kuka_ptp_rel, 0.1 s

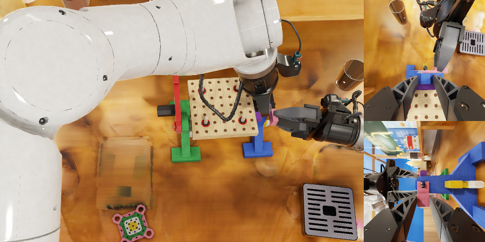R joints -11 -29 -47 -75 132 31 74, 389 -184 127, 24 97 1, -1 1 -100, 25. L joints -22 -94 37 -71 -92 37 -33, 428 -152 144, 1 -33 -95, -100 -3 0, 38. Camera 94 39 784, 42 -1 -91, -4 -100 0

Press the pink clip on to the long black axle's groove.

R: PTP_REL {A1 -0.01, A2 -0.13, A3 0.02, A4 0.09, A5 0.13, A6 0.00, A7 -0.04}
R: GRIP(0.0)
L: GRIP(0.0)
